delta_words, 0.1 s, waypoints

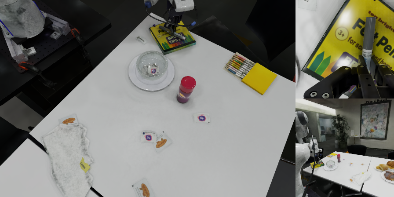R 115 621 652, 1 100 2, 55 -2 83, 14. Camera 653, 1 89 45, 100 -1 0

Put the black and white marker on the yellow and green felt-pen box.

R left 3 up 3 away 1 tipaway 0 close 14
